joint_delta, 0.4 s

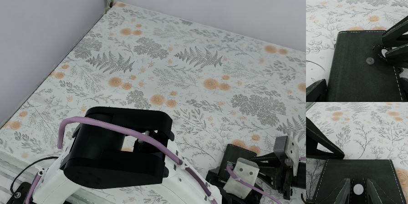R joints 13 109 39 14 -68 -54, 279 -74 44, -1 95 -31, 100 1 0, 20. L joints -76 122 64 -9 -62 -64, 245 -44 21, 90 5 -43, 4 -100 -2, 74. Camera -119 -4 703, 56 26 -78, 42 -91 0

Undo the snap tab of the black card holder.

R459462535299507367498 L501499503496506497498
